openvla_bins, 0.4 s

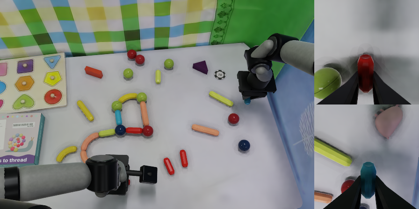R 281 -26 875, -2 46 89, 100 3 1, 17. L -108 220 800, 1 46 89, -3 89 -46, 17. Camera 830, 0 -46 -89

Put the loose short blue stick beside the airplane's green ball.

127 127 125 128 128 128 30 129 129 127 127 129 128 31
